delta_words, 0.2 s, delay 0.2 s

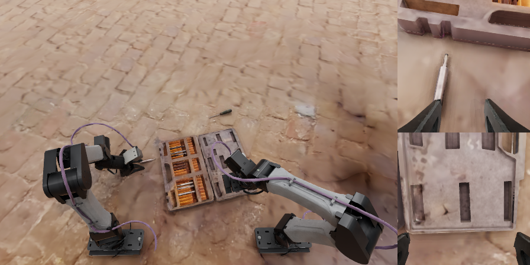R 154 816 317, -6 94 32, 98 -1 22, 90. L -268 895 426, 68 69 24, 37 -4 -93, 38. Camera 933, 0 83 56, 100 0 0

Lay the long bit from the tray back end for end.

R tipaway 0 L right 1 up 24 away 34 tipnear 15 ccw 43 tipleft 13 open 1
